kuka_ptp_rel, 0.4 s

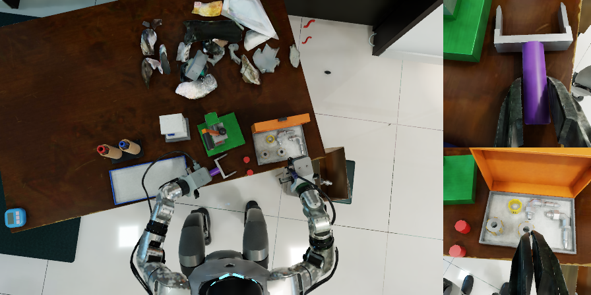R joints -12 -43 -18 -28 48 69 3, 319 -211 126, 79 20 -58, 23 -97 -1, 0. L joints -22 28 -22 8 -5 21 -48, 290 47 15, 33 -71 -61, -91 -42 0, 20. Camera 261 5 1189, 10 -1 -99, -5 -100 0

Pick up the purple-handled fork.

L: PTP_REL {A1 -0.02, A2 0.79, A3 0.60, A4 -8.58, A5 -0.51, A6 8.23, A7 0.12}
L: GRIP(0.0)
